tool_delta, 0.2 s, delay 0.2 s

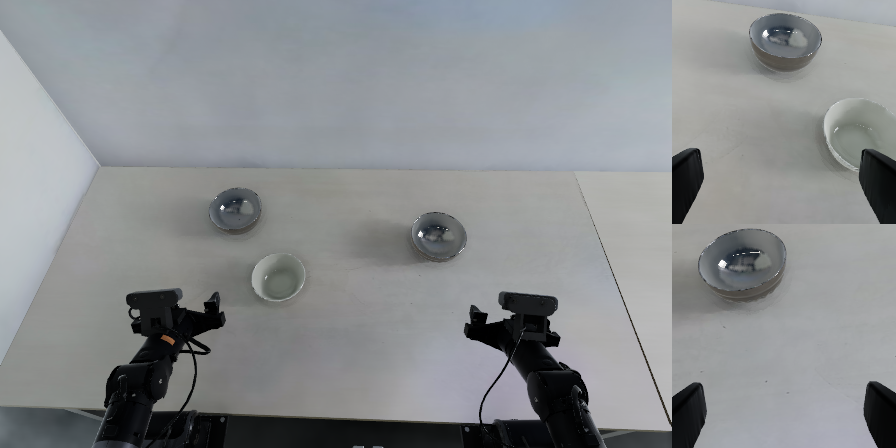R 306 754 296, 0 64 77, 99 9 -7, 88. L -289 730 317, 2 57 82, 100 -9 4, 89. Camera 936, -1 83 56, 100 1 0

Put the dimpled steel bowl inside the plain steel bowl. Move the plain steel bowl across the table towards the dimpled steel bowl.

R523490539495470523486 L523498552508469472487
